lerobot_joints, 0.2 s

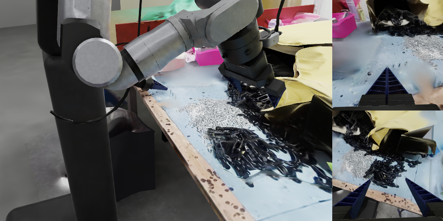R joints 3 -22 -16 -128 -37 87 -104, 349 -306 216, 56 17 -81, 28 -96 0, 103. L joints -6 36 -68 -69 -94 47 -55, 309 205 21, 90 -20 -39, -20 -98 2, 3. Camera -117 -840 556, 33 80 -50, 93 -38 0
{"right_j1.pos": 2.9, "right_j2.pos": -22.0, "right_j3.pos": -16.2, "right_j4.pos": -128.4, "right_j5.pos": -36.9, "right_j6.pos": 86.6, "right_j7.pos": -103.8, "right_grip.pos": 100, "left_j1.pos": -5.9, "left_j2.pos": 36.5, "left_j3.pos": -67.8, "left_j4.pos": -69.0, "left_j5.pos": -93.6, "left_j6.pos": 47.3, "left_j7.pos": -55.1, "left_grip.pos": 3}

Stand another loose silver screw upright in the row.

{"right_j1.pos": 2.9, "right_j2.pos": -22.0, "right_j3.pos": -16.2, "right_j4.pos": -128.4, "right_j5.pos": -36.9, "right_j6.pos": 86.6, "right_j7.pos": -103.8, "right_grip.pos": 100, "left_j1.pos": -6.4, "left_j2.pos": 35.8, "left_j3.pos": -68.4, "left_j4.pos": -67.0, "left_j5.pos": -94.6, "left_j6.pos": 48.0, "left_j7.pos": -55.5, "left_grip.pos": 0}
